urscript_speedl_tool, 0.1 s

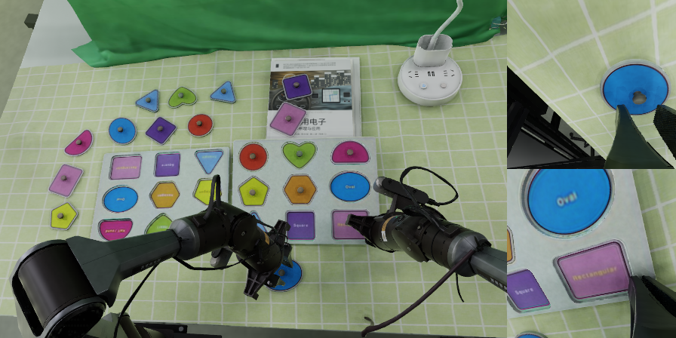R 138 815 220, -15 95 26, 91 24 -34, 5. L -44 803 150, 30 94 -16, 44 1 90, 30. Camera 837, -11 90 41, 99 12 0

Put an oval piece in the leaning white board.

speedl(in_tool([0.000, 0.000, 0.000, 0.00, 0.00, 0.00]), a=5) # right
rq_move(244) # right
speedl(in_tool([0.018, 0.007, 0.030, 0.00, 0.01, 0.06]), a=5) # left
rq_move(189) # left
